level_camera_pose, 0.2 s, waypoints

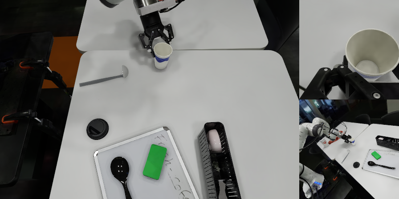R 43 614 532, 33 64 -70, -91 1 -42, 70. Camera 682, -1 89 46, 100 1 0
R511654383533564430409501458070

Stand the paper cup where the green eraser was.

R512655384532565431410500457070
